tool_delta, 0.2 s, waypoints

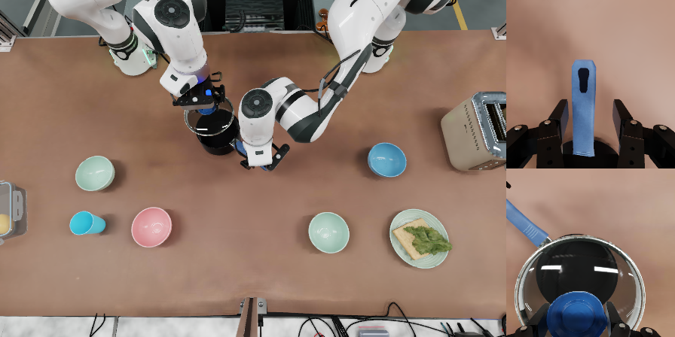R -162 722 454, 1 100 0, -100 1 -9, 63. L 1 826 310, 0 100 0, -64 0 -76, 50. Camera 940, -1 95 32, 100 1 0

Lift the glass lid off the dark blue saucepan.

R488520487499500500459 L508483460501501500501
